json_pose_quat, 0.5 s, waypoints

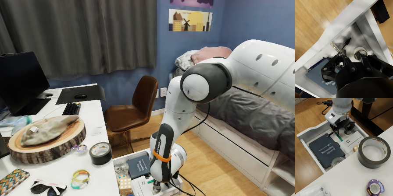R 479 186 -239, 0 -2 -100, -75 67 -2, 43. Camera 9 467 525, 83 -39 -40, -43 -90 -2
{"arm": {"position": [0.479, 0.186, -0.239], "rotation": [0.003, 0.409, -0.913, 0.010], "gripper": 0.043}}

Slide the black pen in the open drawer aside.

{"arm": {"position": [0.489, 0.164, -0.238], "rotation": [0.002, 0.406, -0.914, 0.003]}}
